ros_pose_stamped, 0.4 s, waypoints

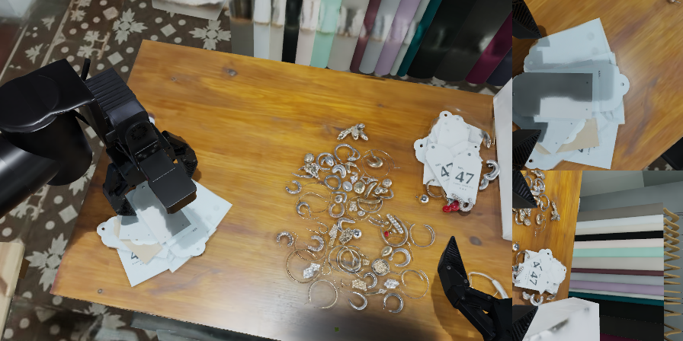R 378 -228 155, 95 13 -27, 14 -99 0, 103. L 417 261 39, -8 -4 -100, -69 72 3, 101. Camera 150 65 786, 41 5 -91, 12 -99 0
right_pose: {position: {x: 0.3778, y: -0.2285, z: 0.1551}, orientation: {x: -0.796, y: -0.057, z: -0.601, w: 0.041}}
right_gripper: {position: 0.1030}
left_pose: {position: {x: 0.4172, y: 0.2608, z: 0.0391}, orientation: {x: 0.375, y: -0.926, z: 0.003, w: 0.043}}
left_gripper: {position: 0.1007}

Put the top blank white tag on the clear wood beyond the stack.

left_pose: {position: {x: 0.4009, y: 0.2655, z: 0.0289}, orientation: {x: 0.369, y: -0.929, z: 0.001, w: 0.038}}
left_gripper: {position: 0.0796}
